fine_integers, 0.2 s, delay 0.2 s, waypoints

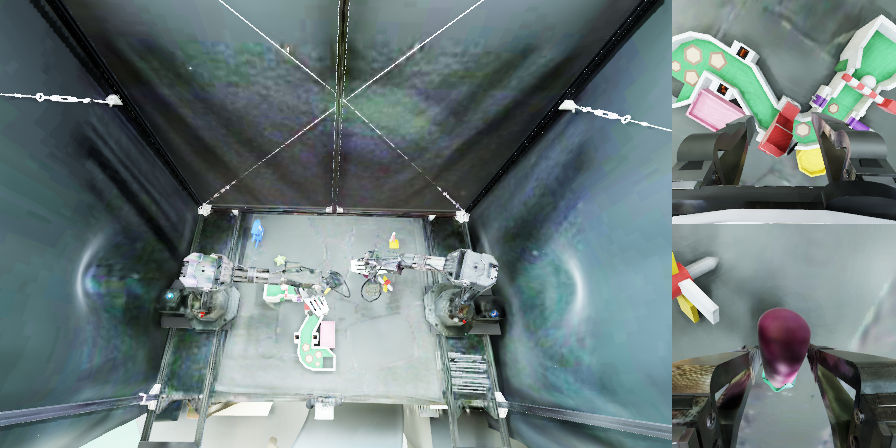R 145 -143 46, 8 1 -100, 0 100 1, 32. L -17 91 155, -13 18 -98, 84 55 -1, 54. Camera -234 9 1226, 45 -1 -90, 2 -100 2
14520,-14330,4616,-45,30568,168,3194,-1742,9060,15459,-13989,-25847,-1380,5373

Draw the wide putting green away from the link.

14544,-14912,3939,-44,30545,-38,0,-5116,7129,15362,-15905,-24939,-1543,5368
